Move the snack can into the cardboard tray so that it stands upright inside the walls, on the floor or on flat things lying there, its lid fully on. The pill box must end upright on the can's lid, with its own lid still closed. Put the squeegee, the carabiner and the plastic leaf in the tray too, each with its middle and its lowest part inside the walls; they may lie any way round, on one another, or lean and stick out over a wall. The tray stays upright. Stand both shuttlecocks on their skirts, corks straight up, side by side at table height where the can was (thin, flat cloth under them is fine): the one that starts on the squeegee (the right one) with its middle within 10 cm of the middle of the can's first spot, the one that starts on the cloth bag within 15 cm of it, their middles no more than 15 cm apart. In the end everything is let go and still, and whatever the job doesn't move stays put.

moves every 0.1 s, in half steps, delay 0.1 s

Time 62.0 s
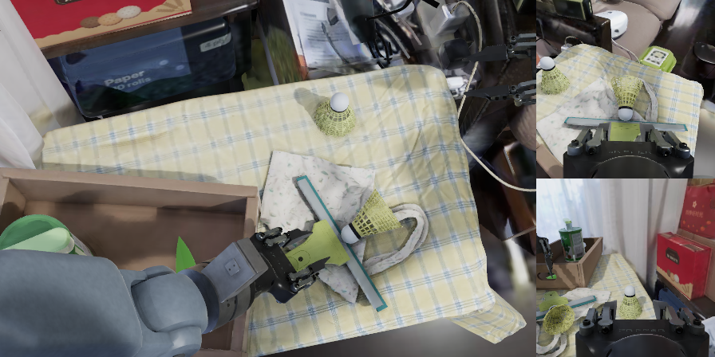C573 R567736361407536504505503600049e643669277 L517753305560570540555500416040e422625267

hold
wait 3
L509508506500500502500
L518518511
L531526518
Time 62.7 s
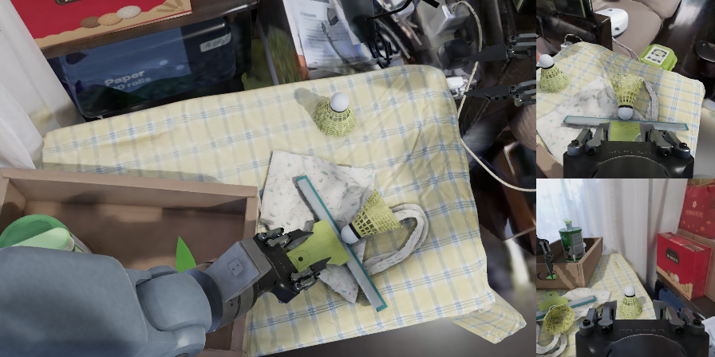C573 R567736361407536504505503600049e643669277 L518754306559570540555501417040e424626269

L533534523498500501500
L537538526
L539536526
L533536523
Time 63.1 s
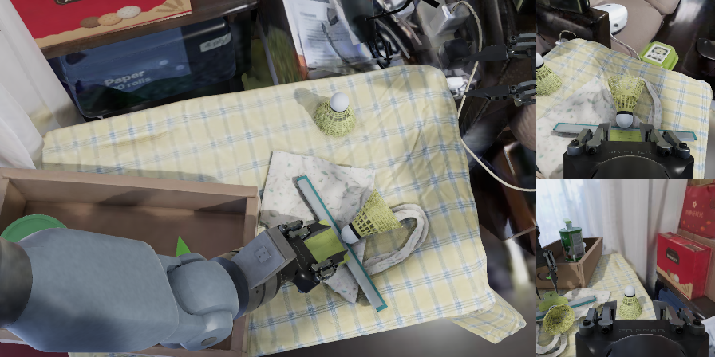C573 R567736361407536504505503600049e643669277 L525761310559571539555500416040e430633275

L531534524500500502500
L524528520e502546509
L521520516e491544502
L512512511
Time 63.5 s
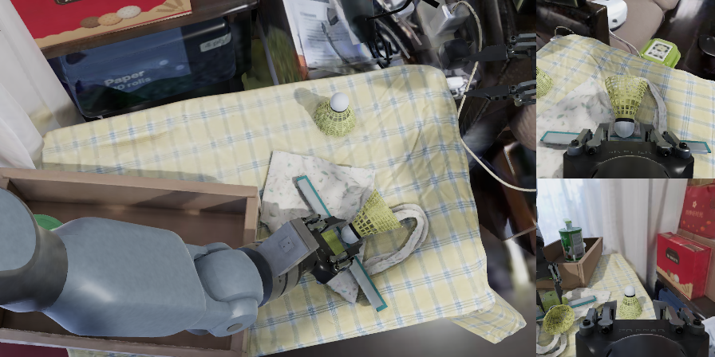C573 R567736361407536504505503600049e643669277 L530768313558572538555500416040e433640279

L509506506
L505500503500500500478
L504500501500500500478e491510496
L504498501500500500484e491508496
